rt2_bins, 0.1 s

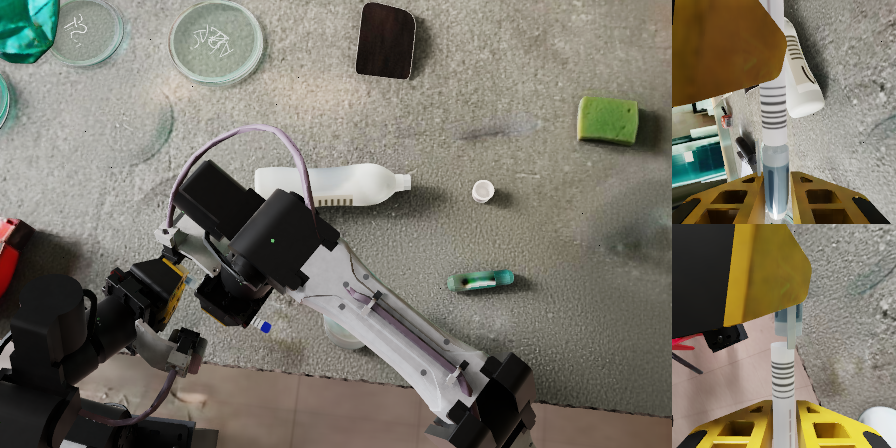R 182 126 208, -20 37 -91, 86 -37 -34, 10. L 202 187 201, 69 -50 -53, -49 22 -84, 11. Camera 53 -19 1049, 27 3 -96, 12 -99 0

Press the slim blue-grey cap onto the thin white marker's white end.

0 128 128 128 128 128 128 255 127 127 128 128 128 127 255
